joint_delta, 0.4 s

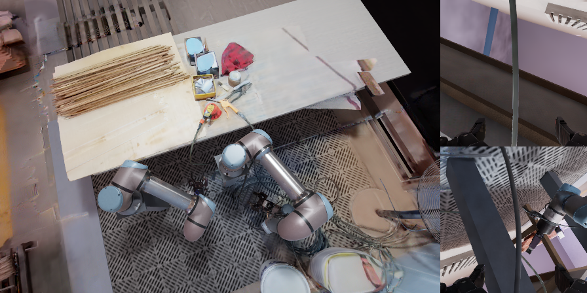R joints -75 -8 99 -109 -115 -160, -204 -386 -329, 72 63 -28, -48 75 44, 88. L joints -46 23 68 -50 -38 -229, 92 -83 -354, 88 -24 40, 36 90 -26, 87. Camera -219 -160 1247, 27 -9 -96, -34 -94 0

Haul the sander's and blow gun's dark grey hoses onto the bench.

R481512536446481478465 L541484519529534460465
